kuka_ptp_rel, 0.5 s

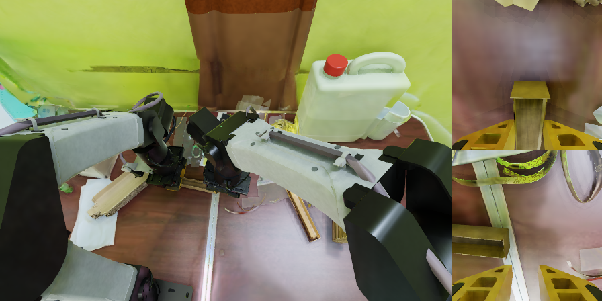R joints 50 120 88 -53 -6 54, 250 101 44, -2 15 -99, -6 -99 -14, 19. L joints 3 96 52 -46 6 -85, 265 229 26, 0 -10 -99, 100 -3 1, 19. Camera 63 30 575, 48 14 -87, 17 -98 -7

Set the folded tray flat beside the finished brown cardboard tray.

R: PTP_REL {A1 -0.17, A2 0.13, A3 0.46, A4 -0.44, A5 -0.37, A6 -0.37}
R: GRIP(20.0)
L: PTP_REL {A1 0.00, A2 0.20, A3 0.20, A4 -0.09, A5 -0.05, A6 -0.06}
L: GRIP(16.4)
